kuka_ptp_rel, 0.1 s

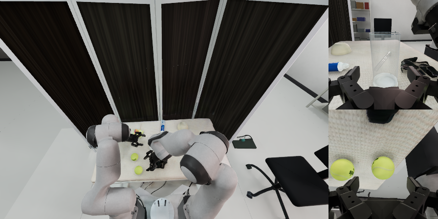R joints 45 6 -3 -151 89 140 -11, 266 114 98, -20 68 -71, -96 -29 0, 85. L joints 0 43 17 -113 -72 78 115, 486 151 94, -14 -98 -13, -99 14 1, 85. Camera -122 -7 1097, 71 -3 -71, -3 -100 1

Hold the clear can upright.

R: PTP_REL {A1 0.01, A2 -0.05, A3 0.00, A4 -0.04, A5 -0.07, A6 0.09, A7 0.15}
L: PTP_REL {A1 -0.08, A2 -0.03, A3 -0.02, A4 -0.10, A5 -0.09, A6 0.08, A7 0.02}
